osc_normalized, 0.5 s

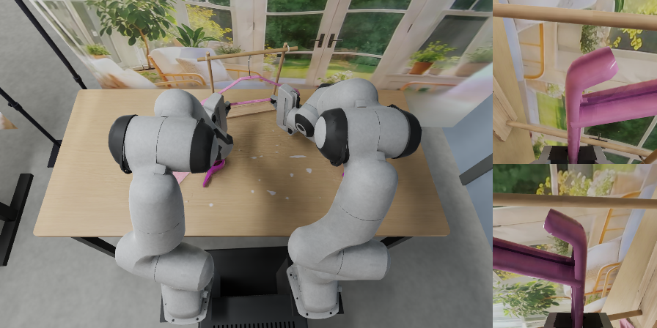R 624 -119 202, 75 64 -14, -15 -3 -99, 6. L 602 63 199, 82 -57 -9, 13 3 99, 6. Camera -143 22 1154, 45 -2 -89, -4 -100 0

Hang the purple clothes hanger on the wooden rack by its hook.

[0.108, 0.035, -0.008, 0.032, -0.115, 0.022, 0.98, 0.090, 0.032, 0.001, 0.030, -0.107, 0.023, 1.00]
